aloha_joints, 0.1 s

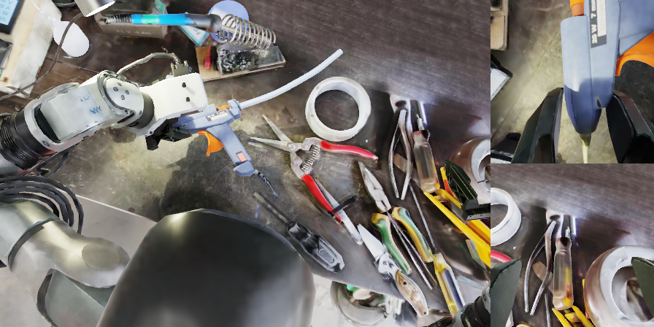R joints -30 -45 -30 -21 -8 76 80, 306 -265 128, 71 36 -61, 41 -91 -5, 82. L joints -48 81 -19 -32 -66 78 -27, 236 156 60, 23 -37 -90, -83 -56 2, 32. Camera 110 8 653, 16 6 -98, 34 -94 0
[-0.831, 1.406, -0.338, -0.563, -1.146, 1.360, -0.466, 0.39, -0.524, -0.790, -0.522, -0.366, -0.146, 1.334, 1.388, 1.00]

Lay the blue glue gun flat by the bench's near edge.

[-0.609, 1.486, -0.095, -0.665, -1.435, 1.350, -0.222, 0.00, -0.524, -0.790, -0.522, -0.366, -0.146, 1.334, 1.388, 1.00]
